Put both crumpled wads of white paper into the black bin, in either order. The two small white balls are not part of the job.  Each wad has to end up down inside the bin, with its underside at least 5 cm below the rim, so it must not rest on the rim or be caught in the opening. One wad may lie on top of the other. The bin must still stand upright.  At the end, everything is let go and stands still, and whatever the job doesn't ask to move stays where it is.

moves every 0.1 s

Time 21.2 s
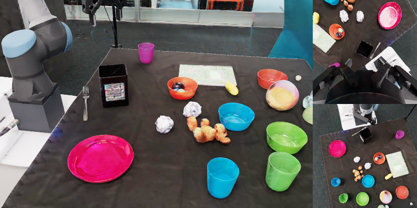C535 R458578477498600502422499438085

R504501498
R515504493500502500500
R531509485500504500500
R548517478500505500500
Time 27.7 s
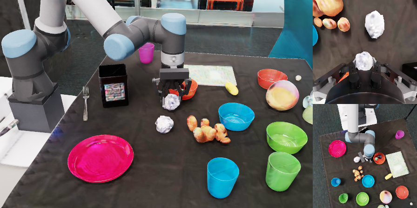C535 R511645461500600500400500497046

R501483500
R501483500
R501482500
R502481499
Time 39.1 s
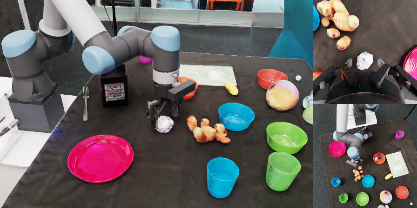C535 R505646432501600500427500431085

R498510502500500501460
R498505502500500501460
R498502502500500501460
R499501502500500500460
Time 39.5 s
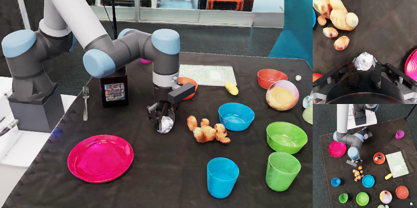C535 R505648432500600500427500432049

R499501502500500500460
R499501502500499500460
R498501502501499501460
R498501503501500501460
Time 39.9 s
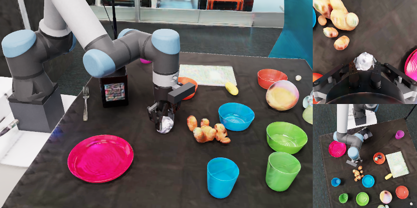C535 R505648432500600500427500431047

R499501502
R499501502
R499501501
R499501502
R499495502
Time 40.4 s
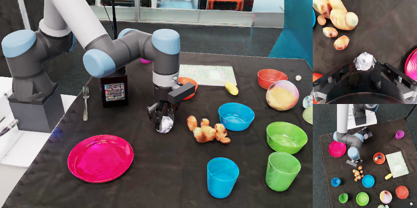C535 R505648433500600500427500432047

R499489501
R500484501
R501482500
R501481500
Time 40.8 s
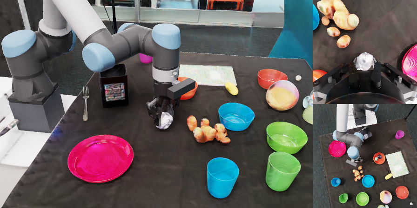C535 R504643433499600501427500432047

R501480499
R502480499
R502479498
R502484499
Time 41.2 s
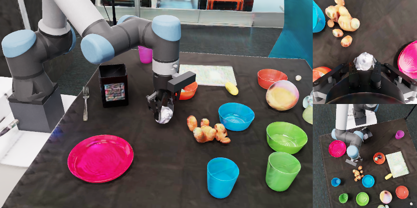C535 R504638433499600501427500432047

R502490499
R502495499
R502495498
R502496499
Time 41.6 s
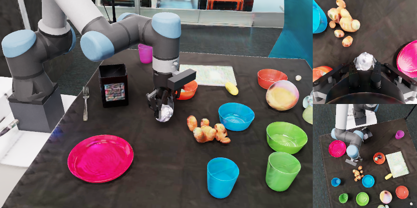C535 R504636433499600501427500432047

R501497499
hold
hold
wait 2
R497495503500499500490
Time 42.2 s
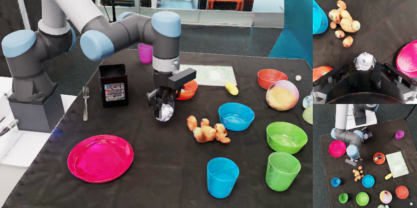C535 R505636433500600500427500431047

R489484512500498500490
R477470526500496500490
R463459540500495500490
R452454551500493500490
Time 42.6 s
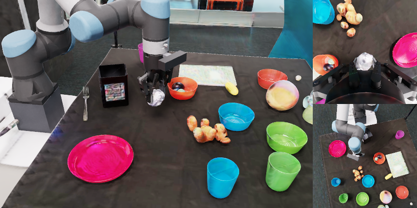C535 R495624443500600500431500428047

R443454558500493500490
R437460561500492500490
R435469559500493500490
R438479554500493500490
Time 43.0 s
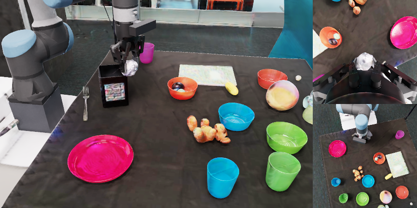C535 R473609464500600500437500422047

R445487547500494500490
R456494537500495501490
R472499523500497501490
R487502510
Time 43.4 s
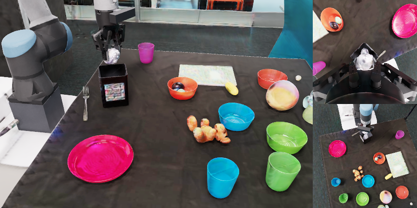C535 R460606476500600499442500419047

R496503503
R498503502
R498504502
R499503501
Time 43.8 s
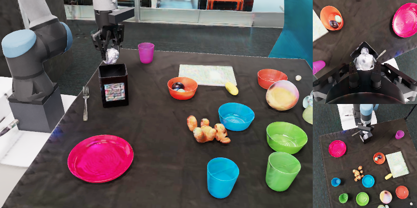C535 R459607476500600499442500419047

hold
hold
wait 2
R500506500
R500512500
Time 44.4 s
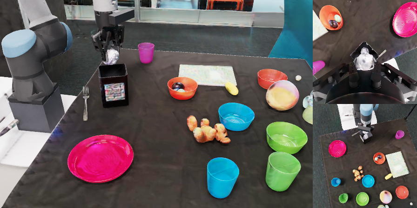C535 R459608476500600500442500419047

R500516500
R500517500
R500512500
R500512500
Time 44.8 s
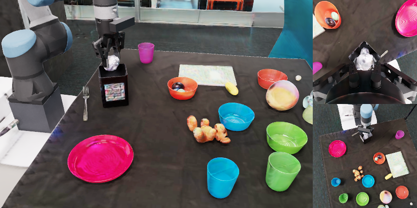C535 R459613476500600500442500419047

R500512500
R500516500
R500516500
R500517500
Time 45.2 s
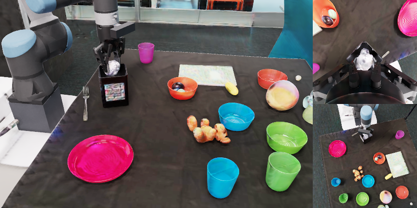C535 R459619476500600500442500419047

R500517500
R500517500
R500517500
R500511500
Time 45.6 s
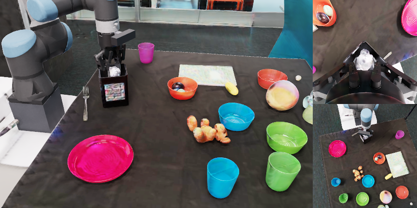C535 R459625476500600500442500419046

R500505500501500500516
R500500500500500500516
R500500500500500500516
R500500500500500500510
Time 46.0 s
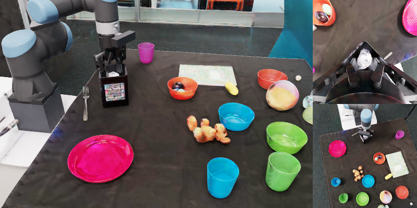C535 R459625476500600500442500419062

hold
hold
hold
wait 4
R500494500
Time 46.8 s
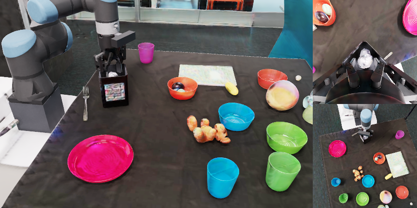C535 R459625476500600500442500419062

R500488500
R501483500
R501482499
R501482499
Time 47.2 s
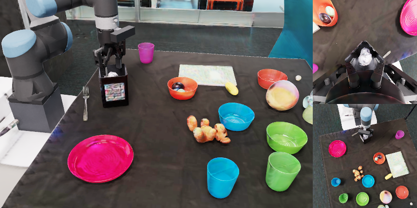C535 R458620477499600500442500419062

R501481499
R502481499
R502481499499500499523
R502481499499500499523
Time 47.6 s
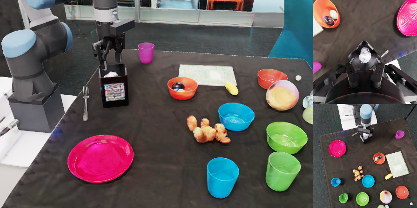C535 R458614476499600500442500419070

R502481499500500499521
R502481499500500500508
R501481500
R501481500
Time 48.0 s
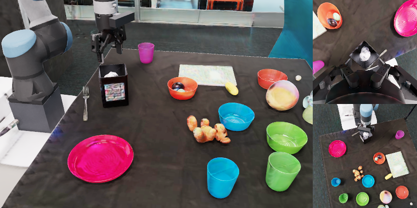C535 R458608476499600500442500419085

R501481499
R502486499
R502492499
R502496500
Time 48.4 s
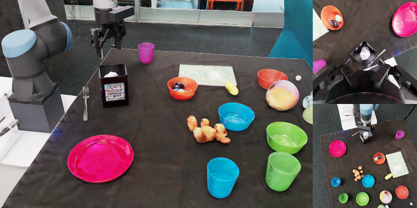C535 R459605476499600500442500419085

R501497499
R501497499
R501498499
R501498500
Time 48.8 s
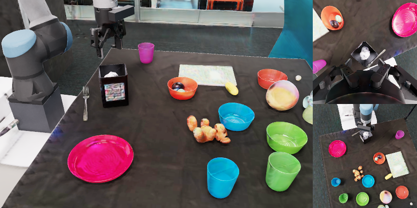C535 R459605476499600500442500419085

hold
hold
hold
hold
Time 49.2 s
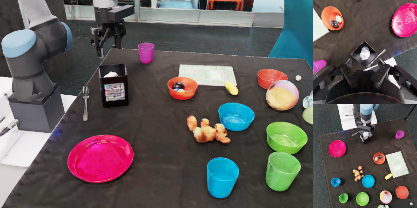C535 R459604476499600500442500419085

hold
hold
hold
hold
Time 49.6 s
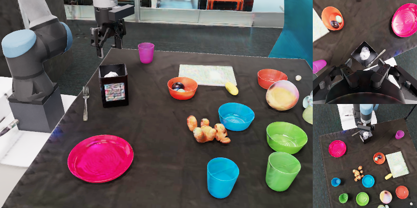C535 R459604476500600500442500419085

done
